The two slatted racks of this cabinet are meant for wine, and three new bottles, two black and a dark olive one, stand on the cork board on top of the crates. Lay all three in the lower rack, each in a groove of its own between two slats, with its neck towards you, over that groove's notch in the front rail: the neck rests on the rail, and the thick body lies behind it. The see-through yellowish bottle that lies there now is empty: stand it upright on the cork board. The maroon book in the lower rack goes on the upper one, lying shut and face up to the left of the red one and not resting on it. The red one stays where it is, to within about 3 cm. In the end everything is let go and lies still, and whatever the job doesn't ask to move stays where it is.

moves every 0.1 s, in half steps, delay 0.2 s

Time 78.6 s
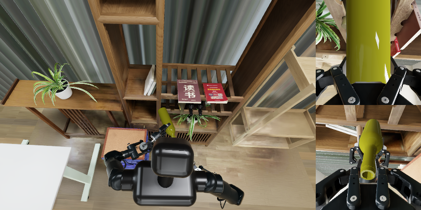C558 R532792357445501583493400497031e610768267 L526794387575503566499400506075e427771317

L502492500500500498460
L502492500
L504492500
L504492500
L502492500
L502492500
L504492500
L504492500
L504492500
L504492500
L504492500
L502492500
L502492500
L502492500
R500500500498500500540 L502492500
R500500500498500500540 L502492500
R504502502500502500533 L502494500
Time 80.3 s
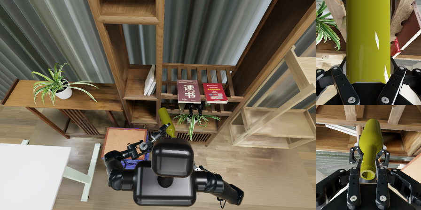C558 R532792356444501583493400497034e610768267 L526794387575504566499400507075e427771317

R508502505500504500512
R508502505
R506500504
R506500504
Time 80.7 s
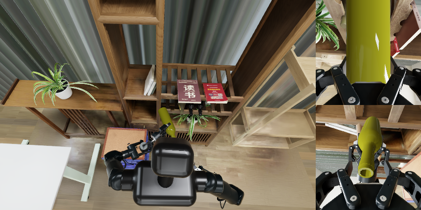C558 R531792356444501583494400497069e611767267 L527793387575503566498400506075e428771317

R508502505
R520502499
R530500496
R549502489 L488506501498496494490
R561500486 L476512500495490490490
R565502490500506498500 L458526499487484483490
R565502494500508498500 L446530498482482475490
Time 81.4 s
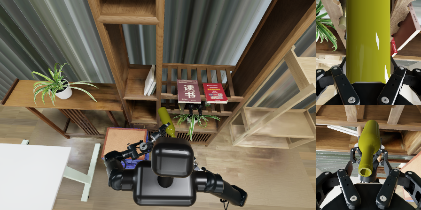C558 R537792353444501583494400497069e614764265 L525793387573501568495400506075e427772315

R568504503498514500500 L440536498482480475490
R567504511498518500500 L438536498482478477490
R567502519500522502500 L438536498482478475490
R566502525500524502500 L440534496484480475490
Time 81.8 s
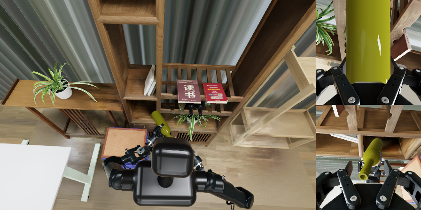C558 R549792352449501586495400498069e618757262 L514798388563497578476404516075e426776308

R566502527498526502500 L444534496484480475490
R566500527500526504500 L444532496482480475490
R541500515500516502500 L444532494482480475490
R518500507500506500500 L442532494484482475490
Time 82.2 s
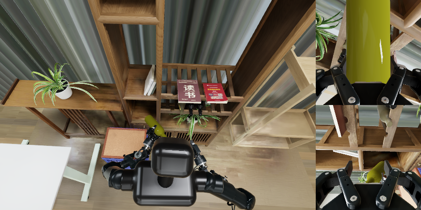C558 R561792356463501593498400500069e618756261 L502804388549496587455413521075e426779300

R510498505 L444532496484482475490
R510498505e493504487 L442532496484480475490
R510498505e493504487 L444532494484480475490
R510502503 L444532494484480475490
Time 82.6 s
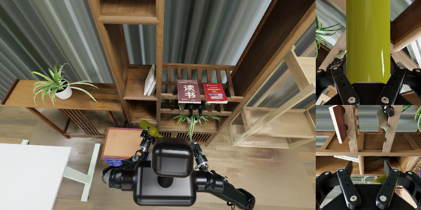C558 R564792357466501594499400500069e618756260 L491809387537498593438425523075e426780294

R508500503 L446530494484480475490
R508500503 L446530494484480475490
R508500505 L446530494484482473490
R508500505 L448528494484482473490
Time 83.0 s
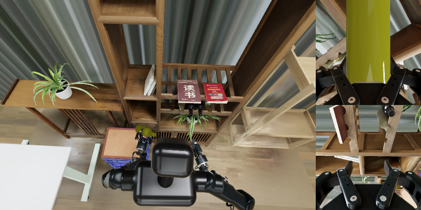C558 R564792357466500594499400500069e617756259 L477816387520505598420443519075e427782288

R510500505 L448528494484482473490
R510500505 L450526495486482473490
R508498505 L448526496486482475490
R508498505 L448528496484482473490
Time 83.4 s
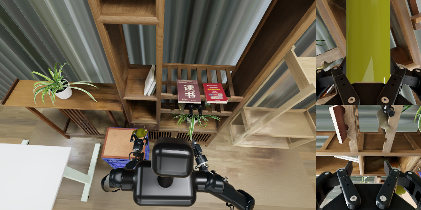C558 R564792357466500594499400500069e617756259 L466822387508513599409461513075e427782283

R508498505 L448526496484480473490
R510498505 L446526496486480475490
R510498505 L450528497488484475490
R508498505 L454530495488486477490
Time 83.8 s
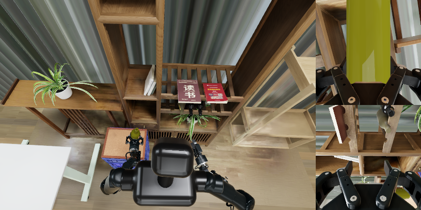C558 R564792357466500594499400500069e617756259 L453829386495526596402482500075e427782279

R508498505 L460534495489488483490
R508500505 L466538498491490487490
R510500505 L478538498495494492490
R510500505 L488532501
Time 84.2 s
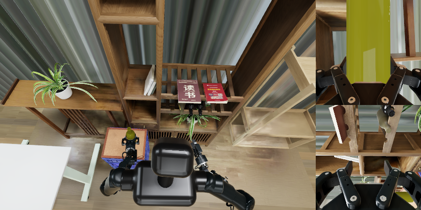C558 R564792357466500594499400500069e617756259 L443836385489536593401497490074e427782278

R508498505 L494522502500500496490e495500514
R508498505 L498518502e495498516
R508498503 L502516502
R508498503 L500518498
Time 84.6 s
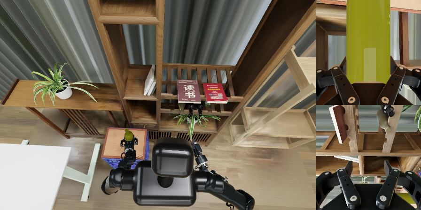C558 R564792357466500594499400500069e617757259 L440842386488538592401500487074e429783280

R508500505 L504516500
R510500505 L504514500
R510500505 L504514500
R508498505 L504514500
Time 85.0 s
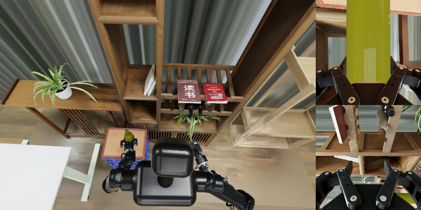C558 R564792357466500594499400500069e617757259 L439845386488538592401500487074e429783282

R508498505 L504510500
R510498505 L504508498
R510500505 L502506496
R510500505e495502492 L502506496
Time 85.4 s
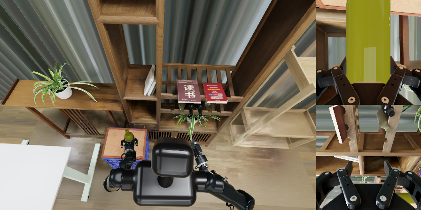C558 R564792357466500594499400500069e617757259 L439847386488537592401500487074e431783283

R508498505e495502492 L502506494
R510500503 L504506494
R508500503 L504506496
R508500503 L502506496
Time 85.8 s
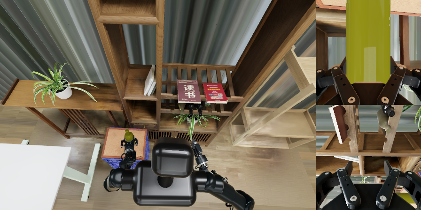C558 R564792358466500594499400500069e616757258 L439847386488537592401500487074e431783283

R508500503 L502506494
R508500503 L502506494
R508500505 L502506494
R506498502 L502506496
R506500502 L502506496
R504500502 L502506496
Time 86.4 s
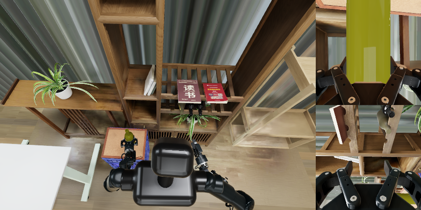C558 R564792358467500594499400500069e616757258 L439847386488537592401500487074e431783283

R504500502 L502506496
R504500502 L502506494
R504500502 L502506494
R504500502 L502506496
L502506496
L502506496
L502506496
L502506496498502500514
L502506496498502500513
L502504496498500500511
hold
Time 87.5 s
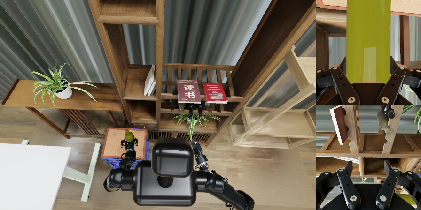C558 R565792358467500594498400500069e616757258 L440847386489537592401500488080e431783283

hold
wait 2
L501494482
L504486464
L505484452
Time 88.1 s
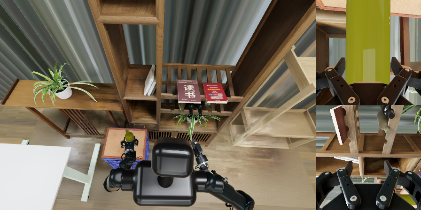C558 R565792358467500595498400500069e616757258 L440847385489538592401500488086e430783282

L506482448
L506478448
L506478448
L502486470
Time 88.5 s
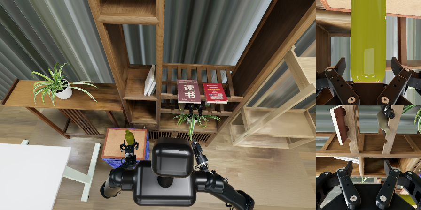C558 R565792358467500595498400500069e616757258 L441844377488537592401500487086e428782275

L502480476
L502466472
L504458470
L504452474
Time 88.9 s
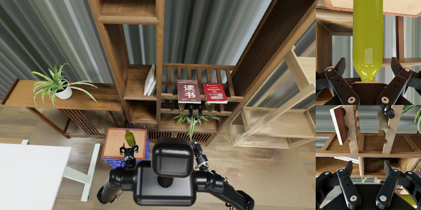C558 R565792358467500595498400500069e616757258 L442839369488538592401500487086e425779267

L503468486
L500492496
hold
hold
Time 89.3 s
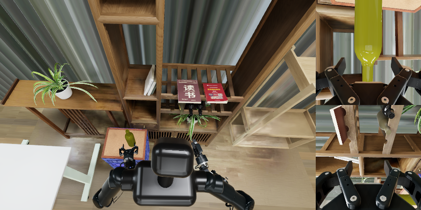C558 R565792358467500595498400500069e616757258 L442832365489538592401500487086e422775262

hold
hold
hold
hold
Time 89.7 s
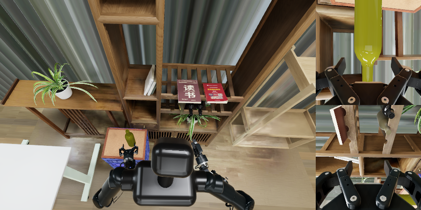C558 R565792358467500595498400500069e616757258 L442832365488538592401500487086e422775262

hold
hold
hold
hold
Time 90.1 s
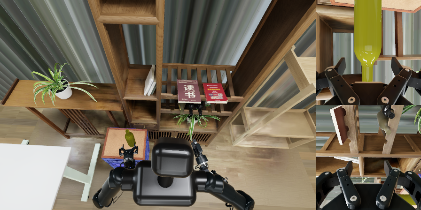C558 R565792358467500595498400500069e616757258 L442832365488538592401500487086e422775262

hold
hold
hold
hold
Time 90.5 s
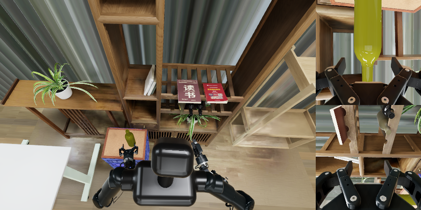C558 R565792358467500595498400500069e616757258 L442832365488538592401500488086e422775262

done
